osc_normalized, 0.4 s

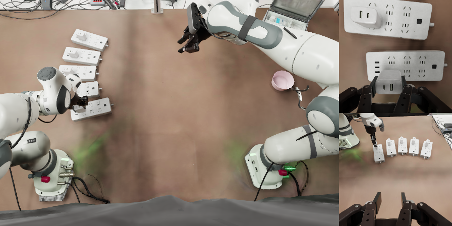R 444 -106 361, -1 63 -77, 100 1 -1, 44. L 270 410 92, 0 0 -100, 22 -97 0, 49. Camera -169 -28 1210, 34 -2 -94, -3 -100 1

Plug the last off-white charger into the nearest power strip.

[0.000, 0.000, 0.000, 0.000, 0.000, 0.000, 0.02, -0.017, 0.007, -0.080, 0.008, -0.013, 0.014, 0.79]
